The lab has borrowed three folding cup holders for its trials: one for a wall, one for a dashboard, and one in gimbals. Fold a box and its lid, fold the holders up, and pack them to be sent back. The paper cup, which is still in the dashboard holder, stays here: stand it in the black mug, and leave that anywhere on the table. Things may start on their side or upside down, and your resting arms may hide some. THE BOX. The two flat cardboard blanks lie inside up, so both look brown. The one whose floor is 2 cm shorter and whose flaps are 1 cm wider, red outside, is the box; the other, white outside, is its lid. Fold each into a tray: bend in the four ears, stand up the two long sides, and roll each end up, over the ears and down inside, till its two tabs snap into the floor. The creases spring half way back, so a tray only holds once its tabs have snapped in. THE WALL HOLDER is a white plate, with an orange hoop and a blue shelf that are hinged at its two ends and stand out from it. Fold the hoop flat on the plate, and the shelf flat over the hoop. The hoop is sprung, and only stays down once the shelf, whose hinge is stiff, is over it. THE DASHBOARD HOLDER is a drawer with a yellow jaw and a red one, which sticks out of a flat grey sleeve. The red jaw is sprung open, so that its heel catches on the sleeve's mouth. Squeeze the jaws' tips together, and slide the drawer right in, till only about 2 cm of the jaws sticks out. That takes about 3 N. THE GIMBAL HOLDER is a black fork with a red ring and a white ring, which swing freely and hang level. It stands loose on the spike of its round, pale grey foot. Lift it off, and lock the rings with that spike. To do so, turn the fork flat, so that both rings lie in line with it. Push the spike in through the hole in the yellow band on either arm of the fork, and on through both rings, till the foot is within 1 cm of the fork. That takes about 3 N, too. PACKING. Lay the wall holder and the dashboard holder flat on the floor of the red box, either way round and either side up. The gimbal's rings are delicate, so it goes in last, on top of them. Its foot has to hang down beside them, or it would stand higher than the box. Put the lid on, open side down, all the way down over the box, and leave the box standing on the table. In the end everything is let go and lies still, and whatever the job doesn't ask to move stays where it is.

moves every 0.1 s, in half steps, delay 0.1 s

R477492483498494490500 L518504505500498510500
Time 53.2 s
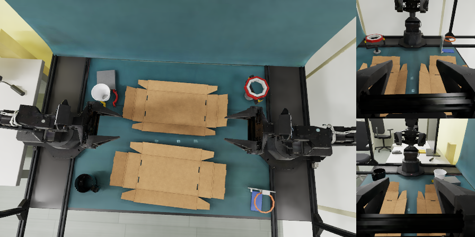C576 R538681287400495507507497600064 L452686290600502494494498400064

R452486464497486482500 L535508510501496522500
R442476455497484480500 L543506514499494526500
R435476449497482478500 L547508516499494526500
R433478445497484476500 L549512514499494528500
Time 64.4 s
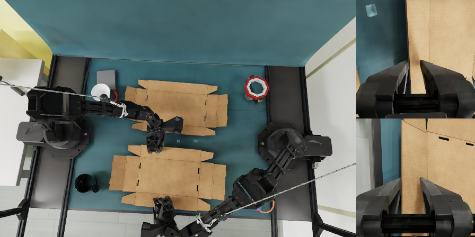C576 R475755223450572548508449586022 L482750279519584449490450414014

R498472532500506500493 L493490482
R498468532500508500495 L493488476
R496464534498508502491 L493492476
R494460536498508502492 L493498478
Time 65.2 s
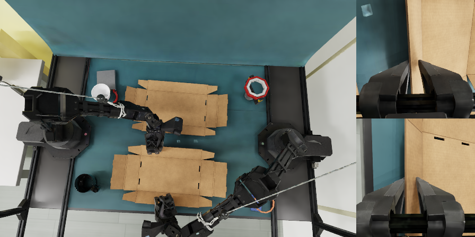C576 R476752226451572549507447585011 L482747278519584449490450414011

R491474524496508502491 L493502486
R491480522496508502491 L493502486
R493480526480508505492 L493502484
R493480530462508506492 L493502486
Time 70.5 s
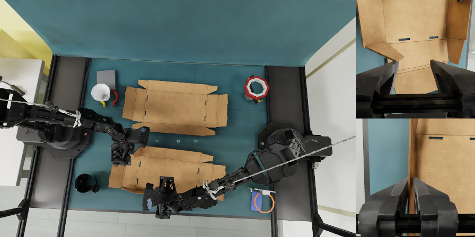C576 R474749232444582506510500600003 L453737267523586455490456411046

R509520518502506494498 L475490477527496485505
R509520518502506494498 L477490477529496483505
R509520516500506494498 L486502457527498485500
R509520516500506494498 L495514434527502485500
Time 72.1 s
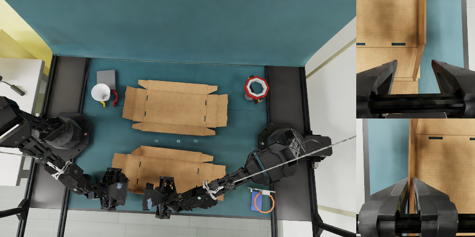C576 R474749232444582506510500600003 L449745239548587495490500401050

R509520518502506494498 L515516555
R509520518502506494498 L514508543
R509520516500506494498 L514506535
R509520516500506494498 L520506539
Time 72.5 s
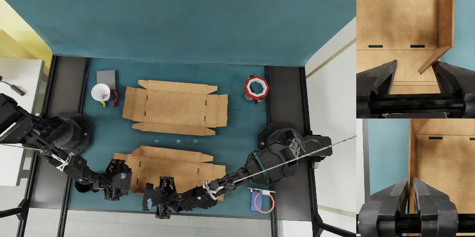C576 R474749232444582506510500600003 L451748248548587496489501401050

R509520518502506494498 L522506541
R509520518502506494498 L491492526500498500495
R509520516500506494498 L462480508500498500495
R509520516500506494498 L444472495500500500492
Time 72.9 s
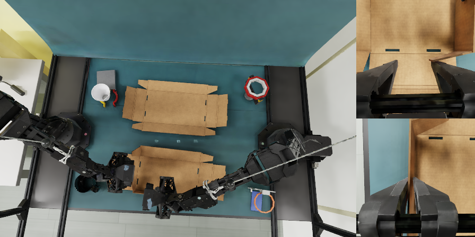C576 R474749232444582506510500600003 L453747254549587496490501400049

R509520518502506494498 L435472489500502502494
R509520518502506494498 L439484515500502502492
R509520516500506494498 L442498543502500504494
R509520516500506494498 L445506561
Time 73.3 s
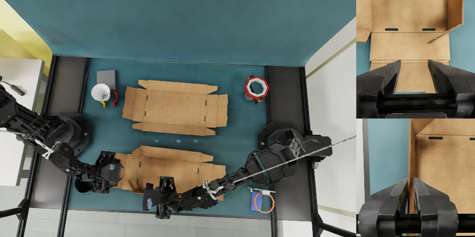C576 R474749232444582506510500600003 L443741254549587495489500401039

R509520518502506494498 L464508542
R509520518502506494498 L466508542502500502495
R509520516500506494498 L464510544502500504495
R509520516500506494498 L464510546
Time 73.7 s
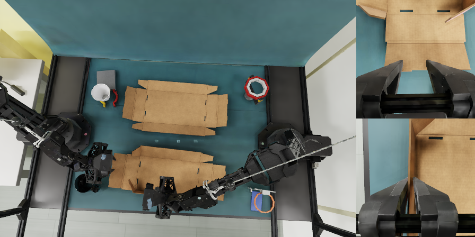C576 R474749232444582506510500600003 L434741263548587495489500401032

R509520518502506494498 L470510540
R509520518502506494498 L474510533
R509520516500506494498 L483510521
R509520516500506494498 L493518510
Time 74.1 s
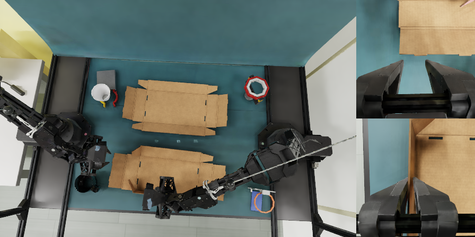C576 R474749232444582506510500600003 L429741269548588494490499401031

R509520516500506494498 L496526504
R509520518502506494498 L500526502
R509520516502506494498 L500528502504500502500
R509520516500506494498 L500528502
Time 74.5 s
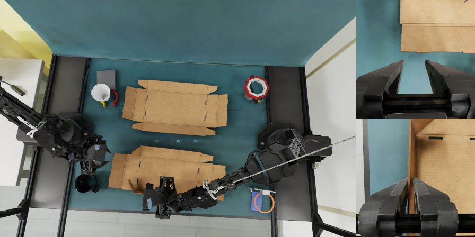C576 R474749232444582506510500600003 L429743270548587494490499401031

R509520516500506494498 L500528502
R509520518502506494498 L498526502
R509520518502506494498 L498518500
R509520516500506494498 L498514502
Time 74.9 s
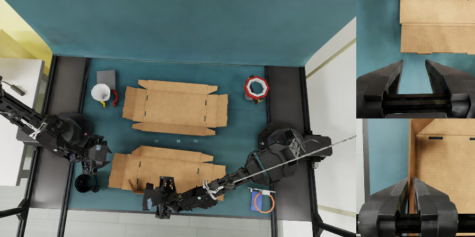C576 R474749232444582506510500600003 L429746270549587494490499401031

R509520516500506494498 L498512502
R509520518502506494498 L498512502
R509520516502506494498 L496512502
R509520516500506494498 L498510502
R509520516500506494498 L498510502
R509520518502506494498 L498510502
R509520516500506494498 L498510502
R509520516500506494498 L498510502
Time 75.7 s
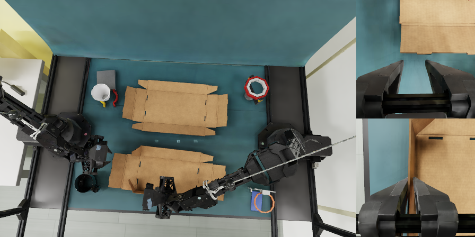C576 R474749232444582506510500600003 L429746270549587495490499401031

R509520516500506494498 L498508500
R509520516500506494498 L500504500
R509520518502506494498
R509520518502506494498
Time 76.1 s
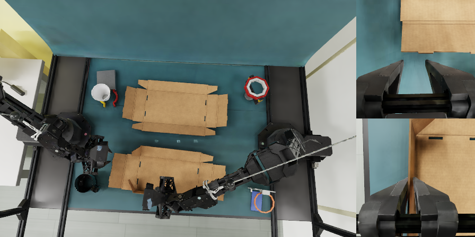C576 R474749232444582506510500600003 L429747270548588496490501401031

R509520516500506494498
R509520516500506494498 L500522498500500496500
R509520516500506494498 L500544498
R509520518502506494498 L512536495502506496500
R509520516502506494498 L526516495504508498500
R509520516500506494498 L530484499
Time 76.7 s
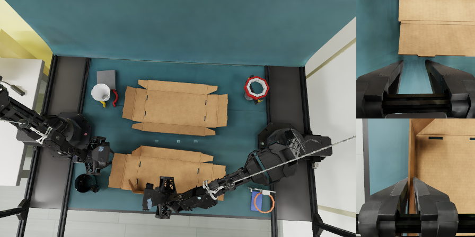C576 R474749232444582506510500600003 L430752270550587496491501400031

R509520516500506494498 L530460499
R509520516500506494498 L532444494
R509520516500506494498 L536438492496494500500
R509520516500506494498 L533454482496494504500
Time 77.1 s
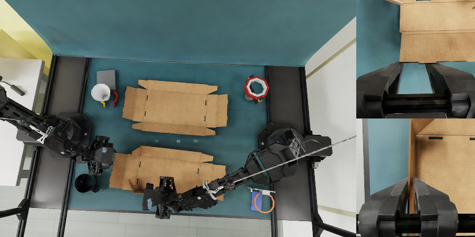C576 R474749232444582506510500600003 L435747270549587497488503401031

R509520518502506494498 L530470468496496506500
R509520518502506494498 L526480461496498508500
R509520516500506494498 L526482457498498508500
R509520514500506494498 L526496469
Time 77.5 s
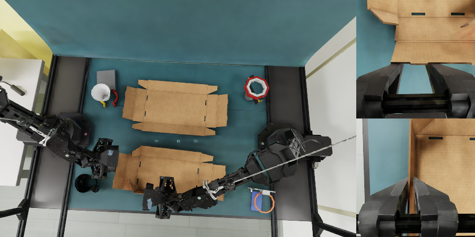C576 R474749232444582506510500600003 L439743266545589497490502400031

R509520516500506494498 L527512483498502498500
R509520518502506494498 L528520493496502494500
R509520518502506494498 L532522498496500492500
R509520516500506494498 L528518501498500494500
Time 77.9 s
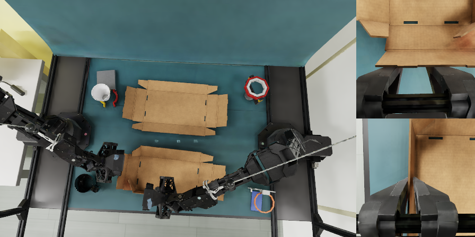C576 R474749232444582506510500600003 L443745263545589496489501401031

R509520516500506494498 L524512501
R509520516500506494498 L526504499
R509520516502506494498 L530498497
R509520518502506494498 L516498505
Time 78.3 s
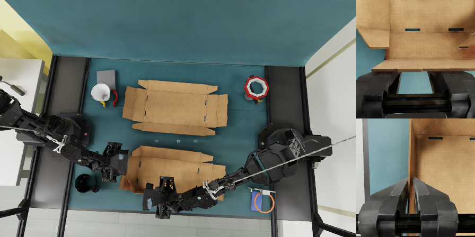C576 R474749232444582506510500600003 L447749263545589497489502401031

R509520516500506494498 L499500518
R509520516500506494498 L487500525
R509520516500506494498 L480502531
R509520516500506494498 L490496539506512500507
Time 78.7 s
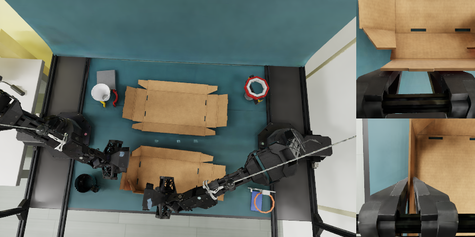C576 R474749232444582506510500600003 L446750266546589496490501401031

R509520516500506494498 L500492544514526501507
R509520516500506494498 L508488550518530503512
R509520518502506494498 L508488550518530503508
R509520516500506494498 L508486550518530503512
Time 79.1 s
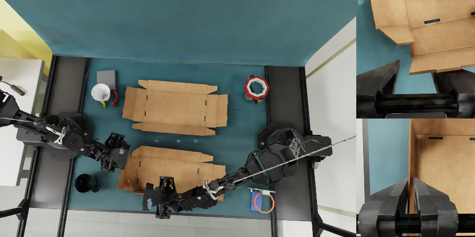C576 R474749232444582506510500600003 L446749274543590498471512405043

R509520516500506494498 L510484548516530501508
R509520516500506494498 L516486531504532500506
R509520516500506494498 L521488515492534498500
R509520518502506494498 L524488507482532497500
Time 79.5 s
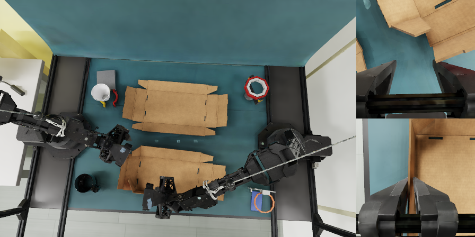C576 R474749232444582506510500600003 L446749282539592496447519417053

R509520518502506494498 L526488505480528497500
R509520516500506494498 L526488505478528497500
R509520516500506494498 L524490505478530499500
R509520516500506494498 L524488505480530499505
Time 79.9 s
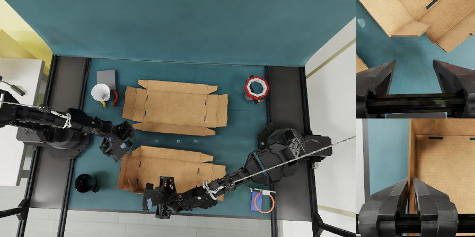C576 R474749232444582506510500600003 L449749283535591478427513433054

R509520518502506494498 L524488505480532499505
R509520518502506494498 L524490505482534499505
R509520516500506494498 L522488505482534499500
R509520516500506494498 L518488503488520499500
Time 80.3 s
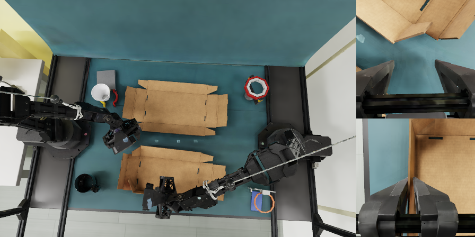C576 R474749232444582506510500600003 L451749284528588462413506451060

R509520516500506494498 L518488503488522499500
R509520518502506494498 L520490503486530497500
R509520516500506494498 L516490503488522497500
R509520516500506494498 L512488501492508498500
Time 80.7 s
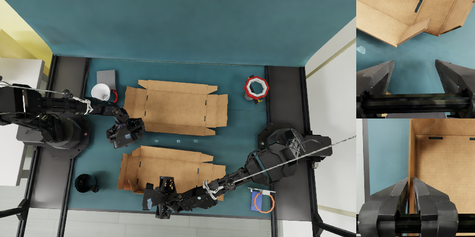C576 R474749232444582506510500600003 L453749285520586453406503467060

R509520516500506494498 L510488498
R509520516502506494498 L510490500
R509520516500506494498 L510490500
R509520516500506494498 L508490500
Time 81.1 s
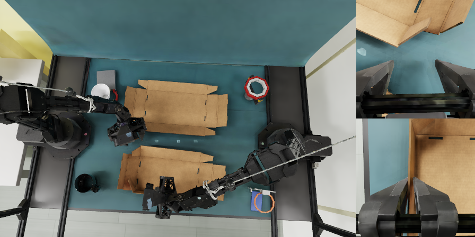C576 R474749232444582506510500600003 L453749285518585451405502469060

R509520516500506494498 L508488498
R509520516500506494498 L508488498
R509520516500506494498 L508488500
R509520518502506494498 L508490500
R509520516500506494498 L508488500
R509520516500506494498 L508490500
R509520516500506494498 L508488500
R509520516500506494498 L508488500
R509520516500506494498 L508490500
R509520516500506494498 L510500502498510492500
R509520516500506494498 L512510503495524488500
R509520518502506494498 L514518505493528486500
R509520518502506494498 L514520507493530486500
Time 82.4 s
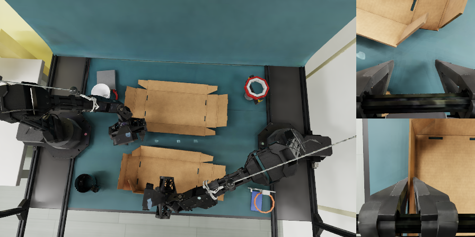C576 R474749232444582506510500600003 L454751286515584448402505479060

R509520516500506494498 L509510486494518494500
R509520516500506494498 L506500464496506502500
R509520516500506494498 L506490450498500498500
R509520516500506494498 L503488442498500492500
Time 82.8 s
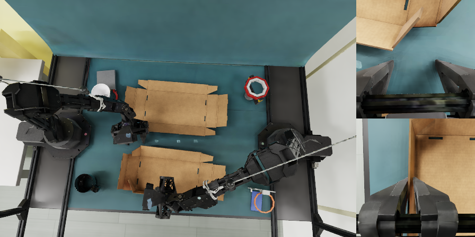C576 R474749232444582506510500600003 L454754284511583446401506489060

R509520516500506494498 L499482446497498478500
R509520516500506494498 L498480452499498470500
R509520516500506494498 L498482462499500476500
R509520516500506494498 L496478464497500488500
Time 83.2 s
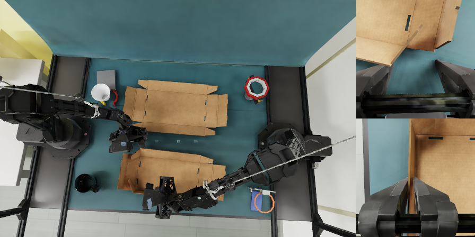C576 R474749232444582506510500600003 L455753277521582446402518489061

R509520516500506494498 L496470464
R509520518502506494498 L496472466500494498500
R509520518502506494498 L497476470502486500500
R509520516500506494498 L497484478500490500500
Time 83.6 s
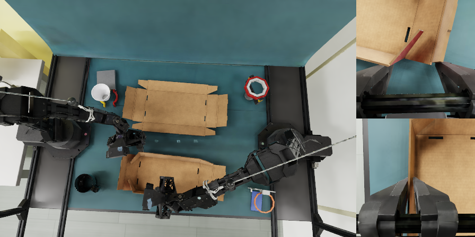C576 R474749232444582506510500600003 L454751273524582448403520486061

R509520516500506494498 L499484480500488498500
R509520518502506494498 L499484478502482500500
R509520518502506494498 L499484480502486498500
R509520516502506494498 L499486482
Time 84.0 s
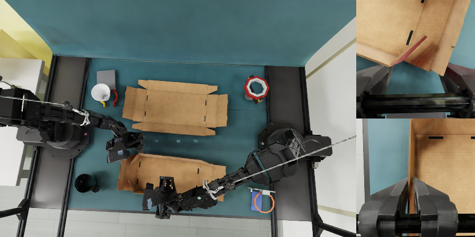C576 R474749232444582506510500600003 L454750271528583452405519476061

R509520516500506494498 L499488486
R509520516502506494498 L497490486
R509520516500506494498 L497490484
R509520516500506494498 L497490484
R509520518502506494498 L497490486
R509520516502506494498 L497490484
R509520516502506494498 L497490484
R509520516500506494498 L497490484
R509520516502506494498 L497490484
R509520516502506494498 L497490484
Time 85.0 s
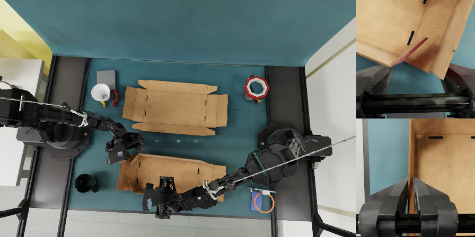C576 R474749232444582506510500600003 L454749271530583454405520475061

R509522516500506494498 L497490488
R509522516500504494498 L498494492
R509520516500506494498 L498498494
R509520518502506494498 L498498494
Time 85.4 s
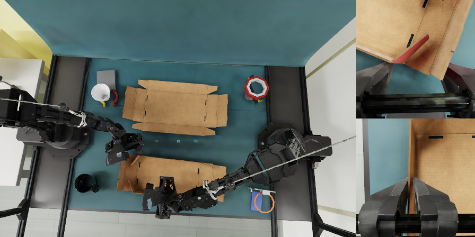C576 R474749232444582506510500600003 L454748270530583453405520475061

R509520518502506494498 L498498494
R509520516500506494498 L498498494
R509520516500506494498 L498498496
R509520516502506494498 L498498496
R509520516502506494498 L498500496
R511522517500506494498 L498500496
R509522516500506494498 L498500496
R509520516502506494498
R511520515502506494498
R509520516500506494498
R509520516500506494498
R509520516500506494498
R509520516502506494498
R509520516500506494498
R509520516500504494498
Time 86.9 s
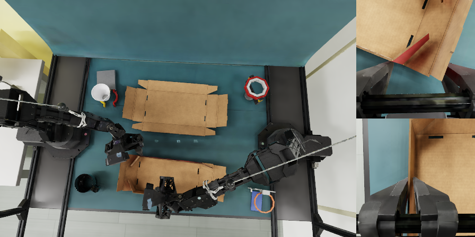C576 R474749232444582506510500600003 L454748269530583452405520475061

R509520516500506494498
R509520518502506494498
R509520518502506494498
R509520518502506494498
R509520518502506494498
R509520516502506494498
R509520516502506494498 L506500498500490504500
R509520516502506494498 L510500496500480506500
R511522517500506494498 L516498493500474506495
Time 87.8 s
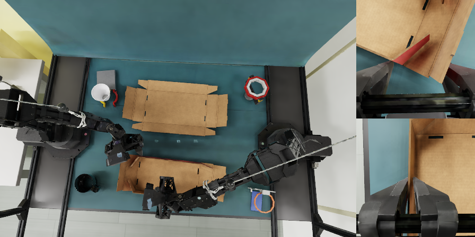C576 R474749232444582506510500600003 L454748269530583452406519473061

R511522517502506494498 L520494495502472506495
R509520518502506494498 L520492495499472514494
R509520518502504494498 L524488495495472520495
R511520517502506494498 L524488495491472526493
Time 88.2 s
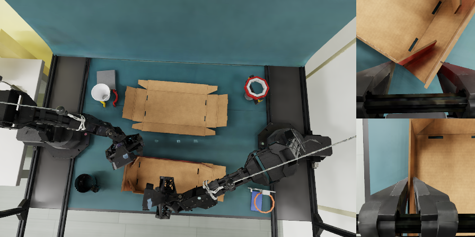C576 R474749232444582506510500600003 L455748268530585458412508454055

R509520518502506494498 L528488495491472526495
R511520517502506494498 L526486497487480525500
R509518516502504494498 L524486499481486523500
R511520517502504494498 L524484503477488523500
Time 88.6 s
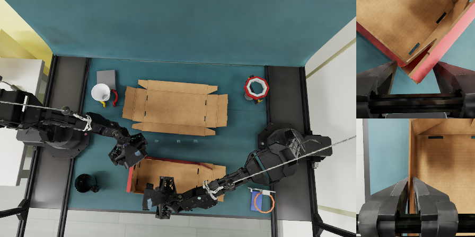C576 R474749232443582506510500600003 L457747267520587455420488442050

R511520517502506494498 L526484505475486523500
R509520516500506494498 L526484505475484523500
R511520517502504494498 L526484507475484523500
R511520517502504494498 L526484507475484519500
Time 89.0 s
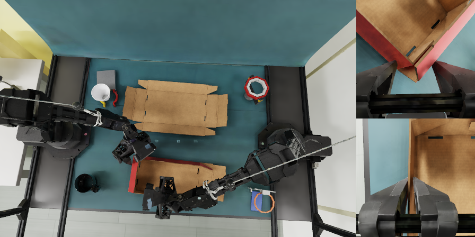C576 R474749232443582506510500599003 L458746266508582444427466441050

R511520517502506494498 L526484507477484515500
R511520517502506494498 L528484507477484515500
R511520517502504494498 L528482507477484515500
R511520517502504494498 L532486506486486507500
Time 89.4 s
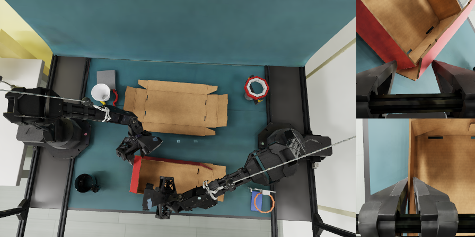C576 R474749232443582506510500599003 L459744266501575433437449442050

R511520517502504494498 L534492508496488498500
R511520517502504494498 L538496508500488494500
R509520516502504494498 L538498508502488494500
R511520517502504494498 L538498506506492492500
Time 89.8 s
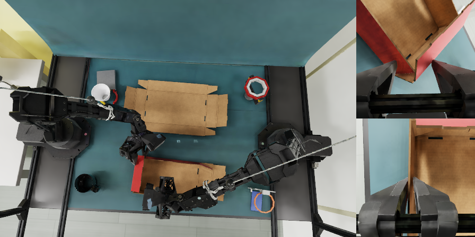C576 R474749232443582506510500599003 L461744266502572431441445441050

R509518516502504494498 L536500506510494492500
R511520517502504494498 L532502506512496491500
R511520517502506494498 L532502506512496491500
R511520517502504494498 L532504508513496489500
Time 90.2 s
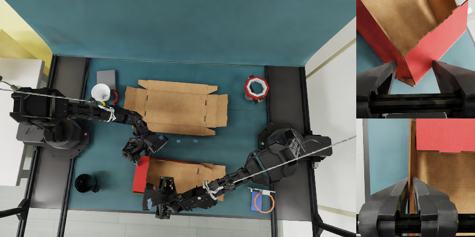C576 R474749232443582506510500599003 L464744265504575434441448438050

R511520515502504494498 L536504508513496489500
R509520516502504494498 L532504508509494490500
R511520517502504494498 L530504509506494492500
R509520520502506494498 L528504509506494492500
